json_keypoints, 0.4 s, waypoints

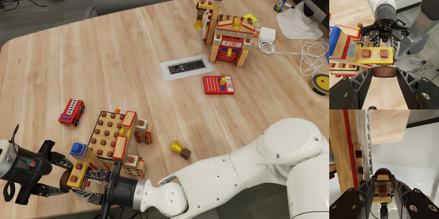R 336 147 177, 41 91 0, -91 41 0, 31. L 350 178 178, -19 -46 -87, -91 40 -1, 51. Camera 171 -46 744, 50 -12 -86, -24 -97 0
{"right": {"points": [287.0, 37.6, 176.8, 359.3, 136.7, 177.0, 312.5, 157.6, 177.0]}, "left": {"points": [372.5, 232.9, 282.0, 317.1, 192.7, 177.3, 382.1, 163.9, 178.1]}}

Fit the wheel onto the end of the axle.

{"right": {"points": [286.9, 37.5, 177.1, 344.9, 143.0, 177.3, 326.6, 151.2, 177.3]}, "left": {"points": [371.2, 226.9, 283.5, 332.9, 177.7, 179.8, 360.8, 165.1, 180.1]}}
